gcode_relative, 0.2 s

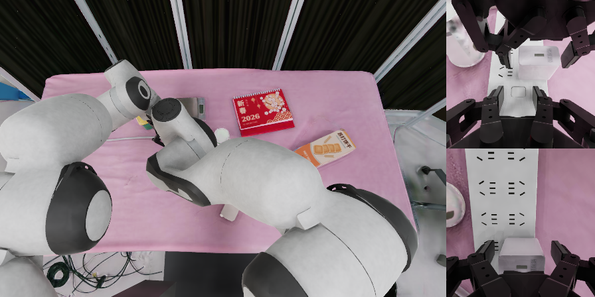R 519 124 56, -1 0 -100, -80 60 1, 75. L 572 150 50, -36 -48 -80, -80 60 0, 40. Camera 248 -18 873, 35 2 -94, 5 -100 0

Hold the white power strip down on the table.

T1 G91 G1 X0.0 Y0.0 Z0.0 A0.0 B0.0 C0.0 S75.0
T2 G91 G1 X-1.2 Y-0.3 Z1.7 A-0.1 B0.1 C0.0 S39.9
